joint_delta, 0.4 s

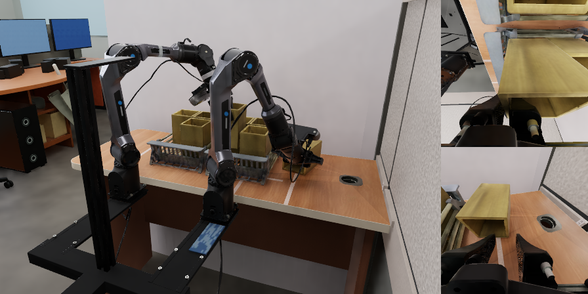R joints -49 91 -24 -56 -34 30, 288 -334 65, 78 -20 -60, -24 -97 0, 38. L joints -31 88 -75 -26 68 -116, 240 -92 204, 0 -47 -88, 100 2 -1, 7. Camera -770 -462 515, 87 35 -36, 37 -93 0

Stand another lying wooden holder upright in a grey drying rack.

R500500500500500500499 L495512557484432538493
